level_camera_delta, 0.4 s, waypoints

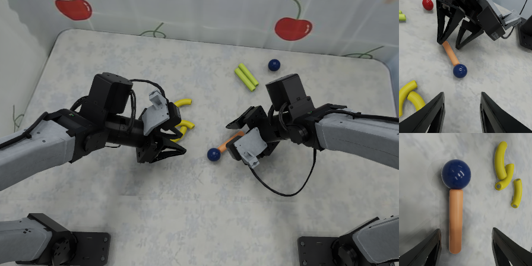R 88 653 278, -61 77 18, -52 -56 64, 60. L -53 585 234, 81 58 4, 22 -25 -94, 43. Camera 696, -1 92 40, 100 1 0

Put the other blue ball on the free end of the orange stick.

R536447524488514499499 L555525522500476530499
